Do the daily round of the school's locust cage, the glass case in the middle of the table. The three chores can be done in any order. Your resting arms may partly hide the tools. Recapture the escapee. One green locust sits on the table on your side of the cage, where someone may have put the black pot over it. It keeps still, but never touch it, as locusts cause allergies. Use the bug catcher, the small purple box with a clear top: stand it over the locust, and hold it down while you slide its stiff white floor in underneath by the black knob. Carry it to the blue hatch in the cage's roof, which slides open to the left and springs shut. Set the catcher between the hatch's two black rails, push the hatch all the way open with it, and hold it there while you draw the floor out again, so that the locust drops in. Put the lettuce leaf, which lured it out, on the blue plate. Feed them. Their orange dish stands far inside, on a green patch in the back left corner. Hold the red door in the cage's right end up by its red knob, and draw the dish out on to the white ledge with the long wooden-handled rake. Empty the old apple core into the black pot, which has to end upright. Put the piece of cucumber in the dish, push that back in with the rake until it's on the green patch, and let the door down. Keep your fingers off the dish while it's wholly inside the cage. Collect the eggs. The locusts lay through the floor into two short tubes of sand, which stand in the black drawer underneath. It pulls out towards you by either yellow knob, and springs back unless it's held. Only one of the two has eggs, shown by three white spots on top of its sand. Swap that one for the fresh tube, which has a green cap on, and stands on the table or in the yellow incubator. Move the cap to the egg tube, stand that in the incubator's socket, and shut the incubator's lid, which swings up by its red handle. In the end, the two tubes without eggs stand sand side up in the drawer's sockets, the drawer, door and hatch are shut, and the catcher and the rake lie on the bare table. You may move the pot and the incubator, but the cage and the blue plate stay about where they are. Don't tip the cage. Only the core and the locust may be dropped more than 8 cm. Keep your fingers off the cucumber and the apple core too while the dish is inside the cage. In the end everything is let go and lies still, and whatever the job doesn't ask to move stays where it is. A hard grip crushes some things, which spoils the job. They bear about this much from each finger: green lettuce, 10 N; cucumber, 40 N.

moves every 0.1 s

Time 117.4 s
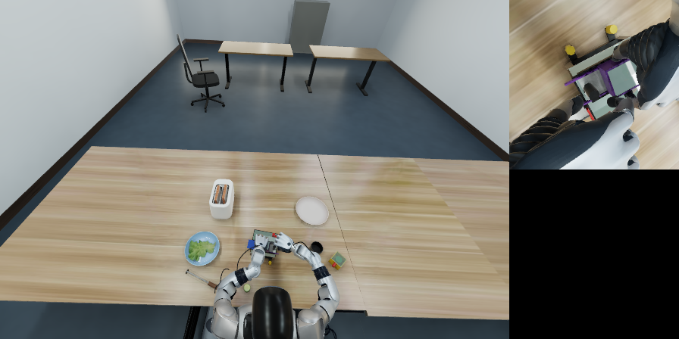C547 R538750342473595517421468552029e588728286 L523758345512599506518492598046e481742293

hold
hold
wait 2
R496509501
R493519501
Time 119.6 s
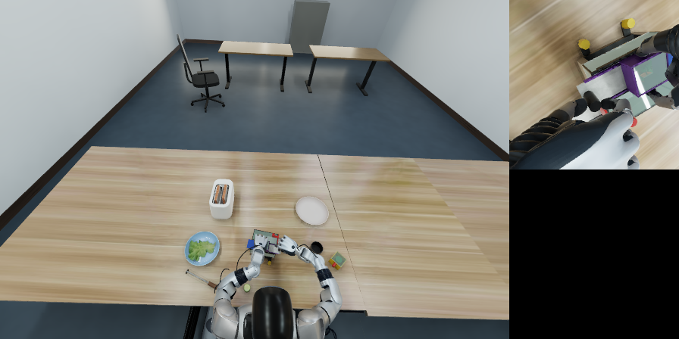C547 R545756341472594518420467551016e590728284 L523758345512599506517492598046e480742293

R518502498
R515501499
R514501499
R509501499499501499526
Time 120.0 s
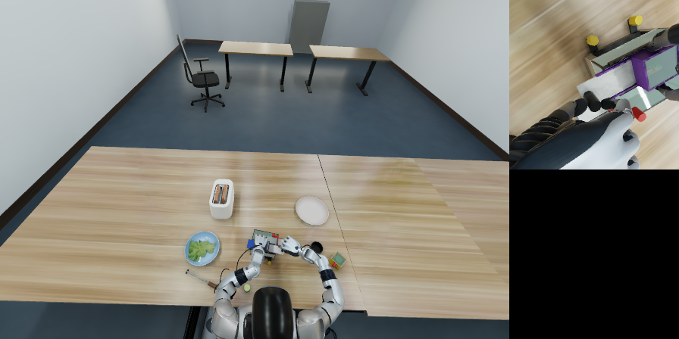C547 R548756341472594518420467551017e591727283 L523758345512599506517492598046e480742293

R507501500499501499526
R504501500499501499518
R502500500
hold
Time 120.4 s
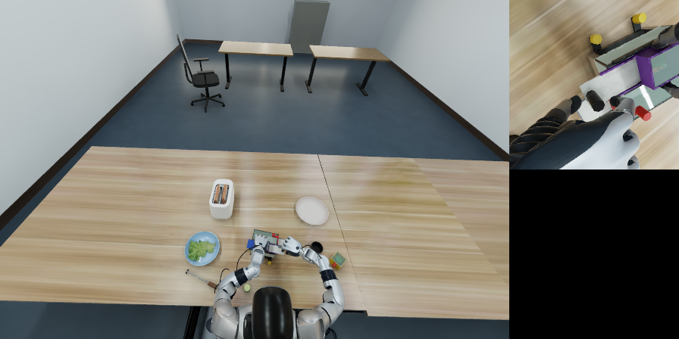C547 R550757340473595517421468552035e592727282 L523758345512599506517492598046e480742293

R502499500
hold
R498494500
R496490501
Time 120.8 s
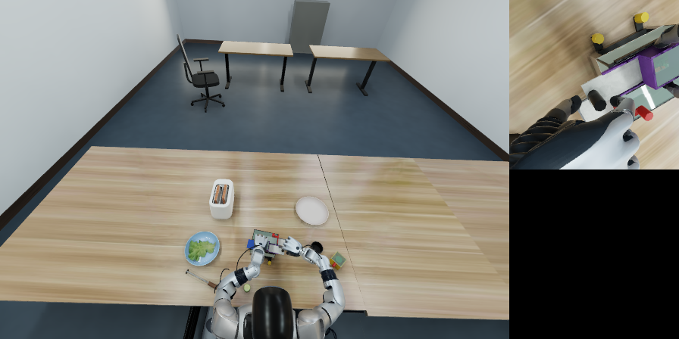C547 R550756340474595517420469552035e592726282 L523758345512599506517492598046e480742293

R498478501
R501468501
R501475500
R498486499
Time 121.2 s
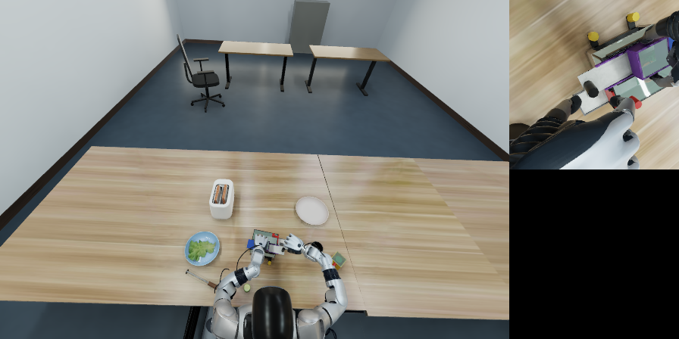C547 R550749341475595517420469552035e593724283 L523758345512599506517492598046e481742293

R498496500
R498496500
R499497501
R499497501
R499498501
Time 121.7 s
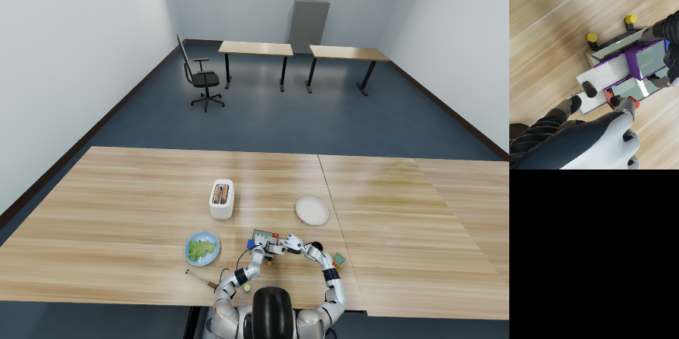C547 R550748341474595517420469552035e593724282 L523758345512599506517492598046e481742293

hold
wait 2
R507499498500504501500
R515498496499507500500
R523497494498511500500 L510500498
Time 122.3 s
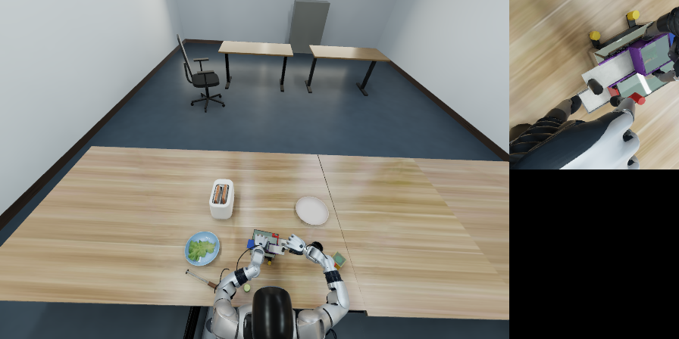C547 R554748340474595517424469557035e595724280 L523758345512599506517492598046e481742293

R525495494498513500500 L520500497500501500490
R526496493498514500500 L525500496
R526495494499514500500 L525500496501501501490
R526496494499514500500 L523499497
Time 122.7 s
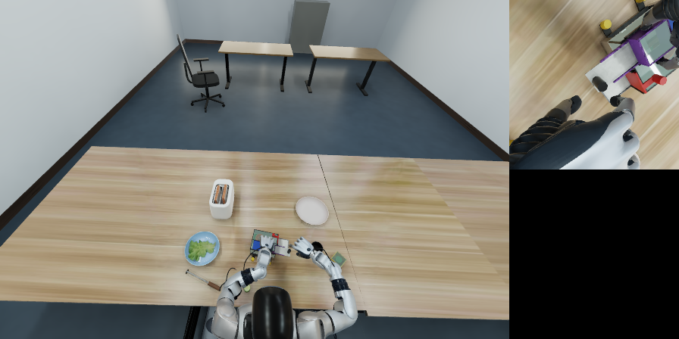C547 R563748337478596518434471569035e599722272 L532758343512599505518492598046e487741294

R526495495499514500500 L524499497501501501490
R525497495498514500500 L515488496
R526497496498514500500 L508477494501502500490
R523498497499513499505 L493478485502505499490
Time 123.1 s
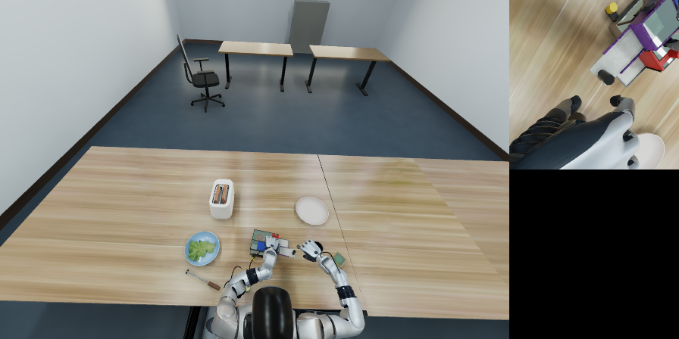C547 R572747335480596519447473580036e601720265 L536754341511599504519494598046e490740294

R521499498499512499505 L483485476502508499490
R518500498499511499500 L478491469502510499490
R518501497499510499500 L479492468502512499490
R518501497499510499500 L477494470502513498490
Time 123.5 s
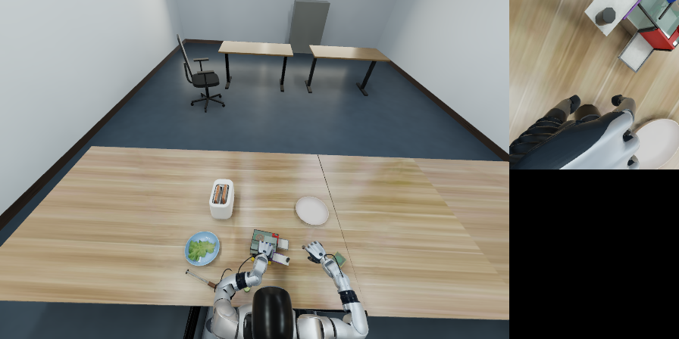C547 R578747333483596520457474587038e602718262 L526753332510599503528494596046e479742292

R518501497499510499500 L474496472502514498490
R512500499499507499500 L485496481501510497490
R512501499499507499506 L484497486502512497490
R515502498498508499506 L478500487502514497490
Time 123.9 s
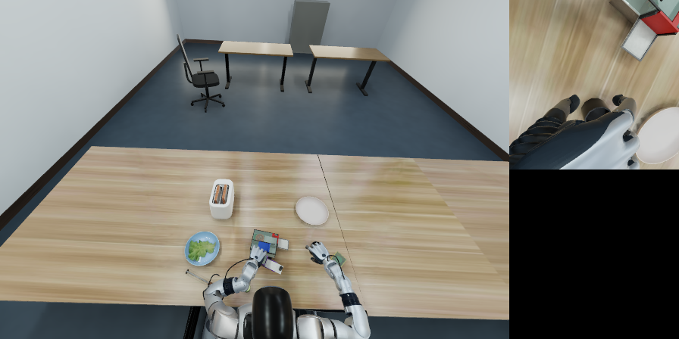C547 R582748333484597521465475590041e603717259 L516754326510599502539494592046e465741286

R518503497498509499500 L469503484501516498490
R518503497498510498500 L471502487501518496490
R519504497498510498500 L470502491501519496490
R518504497498510498500 L473501493501518496490
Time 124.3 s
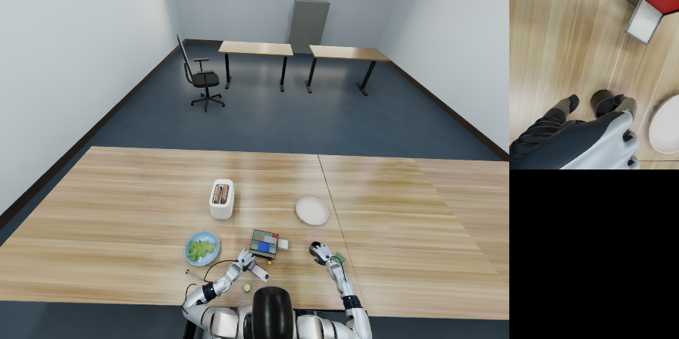C547 R587749332487597520475477594042e603717257 L502757322509600500556495583046e449732275

R518504498498510499507 L473502495501517495490
R518504498498511498507 L470503495501517495490
R517504498498510498500 L469503496501516495490
R517506497497510499505 L470503496501516495490
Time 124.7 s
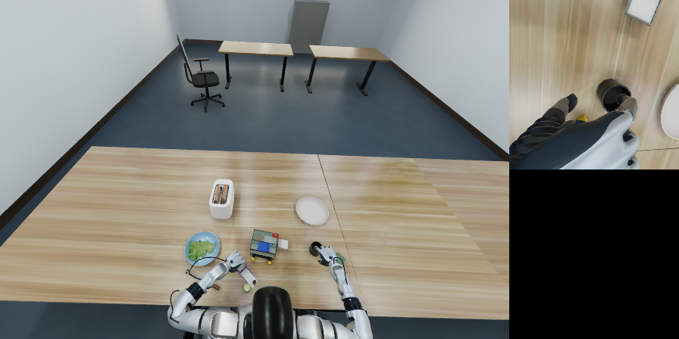C547 R592749332490597520486479597047e603717256 L491760320510599499571494570046e441721268

R518506497497510499505 L468505496500516495490e496486496
R518507497497510499500 L468506496500515496490
R519507497497511498505e499506496 L468512496500514497490
R520508497497512498505 L467518496500513498490
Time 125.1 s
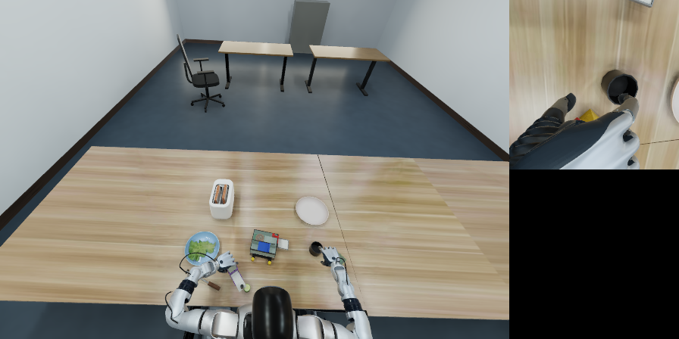C547 R597751332491598519498481598052e603718255 L480764319512599497582492556046e441718269

R519507497498511498500 L473518495499510499490
R521508497497511497505 L480525495499507499490
R523509496497513497505 L484530496500506498490
R525510496496515497507 L489533498500503498490
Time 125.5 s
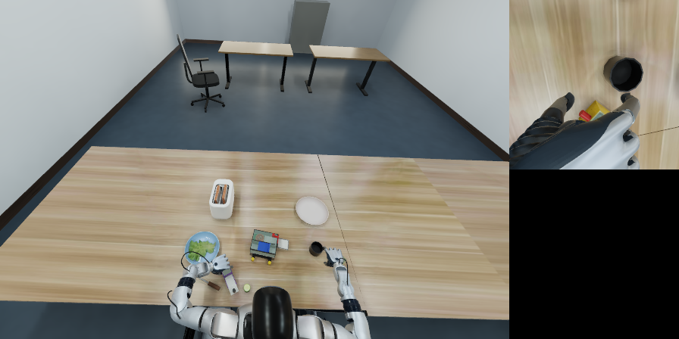C547 R603752331493598518511482598056e602719255 L474774318512599495587491548046e443722272

R524512496496515498506 L492532499
R524513497495515498507 L496521499
R525513496495515497506 L496511501
R525513496495515497507 L498502502
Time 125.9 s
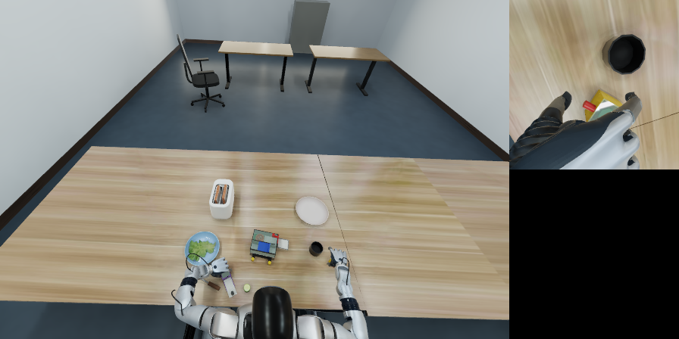C547 R609755331495599517526485595063e602721256 L472781317512599494588492547046e445726274

R525514496495515497506 L499500502
R525513496496515497507 L499500502501499499520
R524513495495515497506 L499499502501499499520
R525514495495515497507 L499495501500498499512
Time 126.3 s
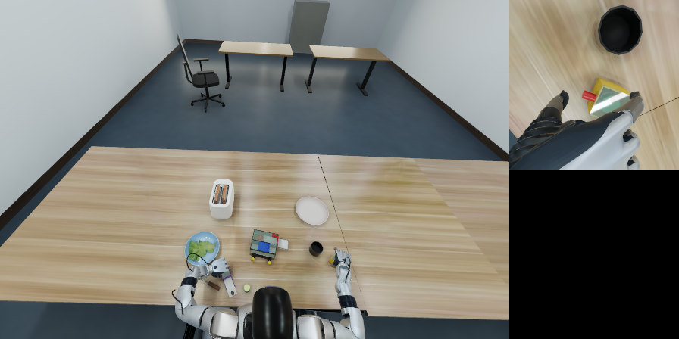C547 R616758331498599514542488590070e601724259 L472782317511599494588492546057e445726274

R525513495495515497506 L500488502
R525514494495515497507 L501475501501498498500
R525513494495515496506 L500466499500497498500
R525513494494515496507 L495466495500490495500
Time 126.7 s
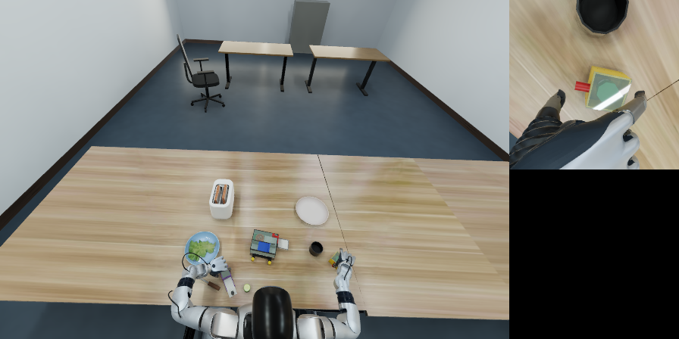C547 R623762332500599511559491581080e599726263 L470775317511599494587494550058e443722271

R525513494494515497506 L492472491499484493500
R523512494495514497506 L488482489498480493500
R522512493495513497505 L488485494500478493500
R516508493495508496500 L487490494500478493500
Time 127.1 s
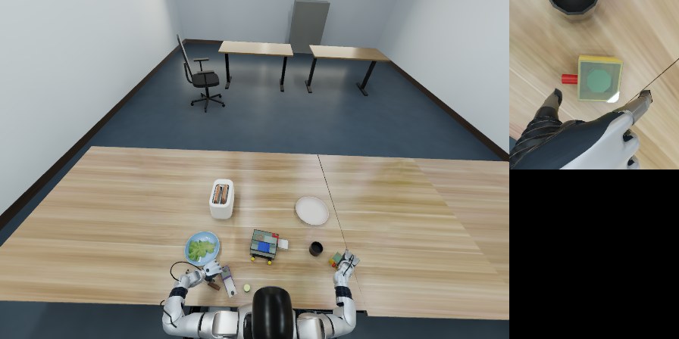C547 R630765332501600508571493570086e598728268 L465772311517598492573493568058e440716262

R510506494496504496500 L485491494500477494500
R505503495497501496500 L484493493500478494500
R503502496497500497500 L484493493500478494500
R503501497497500497500 L490492500502485495500
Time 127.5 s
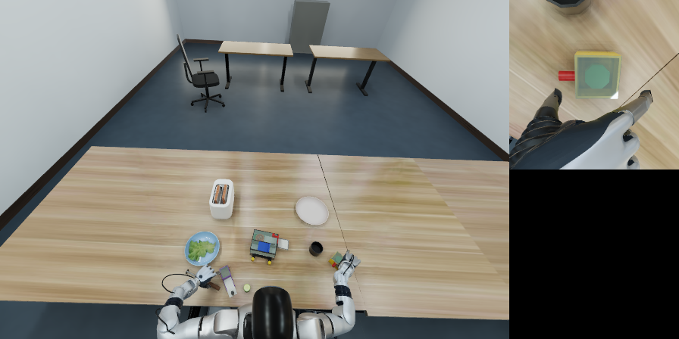C547 R631766331502600507572494569086e597728269 L460771306524597493553493585058e439711256

R503501497498500497500 L491495500502487496491
R503500498498500497500 L492499499501488497491
R502500498 L490502495499488497500
L492501499500491498500
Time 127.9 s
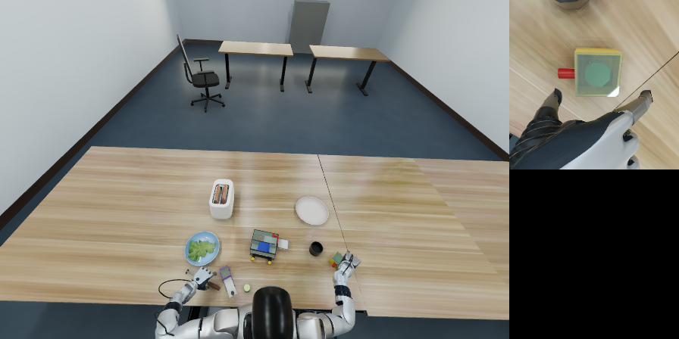C547 R631766330504600505572494569086e597728269 L457772305528596496542492591053e439710253

L494502499501494498482
L495505499501495499482
L495507498500496499493
L496509497499497499500
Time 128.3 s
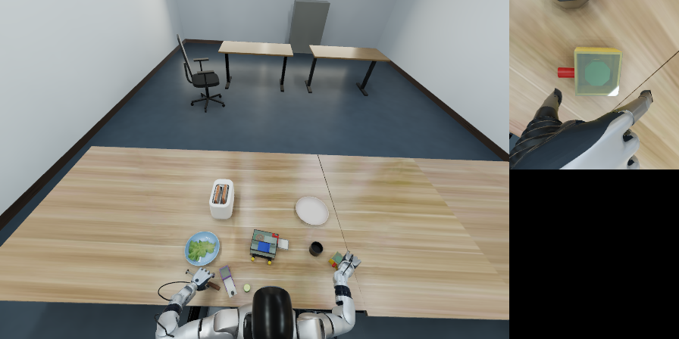C547 R631766330505600504572493569086e597728269 L456773305529596498537491592034e439712252

L496506498
L497504498
L498501498
L499500499
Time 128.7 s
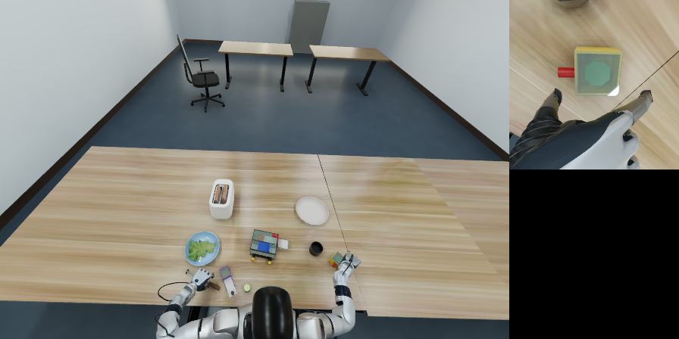C547 R631766330505600504572493569086e597728269 L456775305529596498536491593034e440713252

L498500499
L498500499
hold
hold
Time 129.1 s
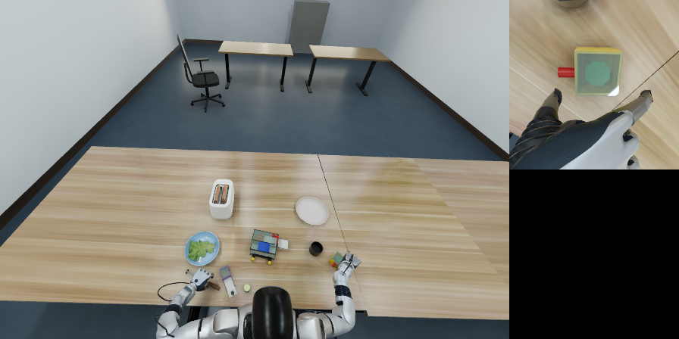C547 R631766330505600504572494569086e597728269 L455775305529596498536491593034e440713252

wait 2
R500509500 L500508499501499502500
R500518501 L501517499502499504500
R501524501 L500523499501500504500
R500524501 L500523500500501503500
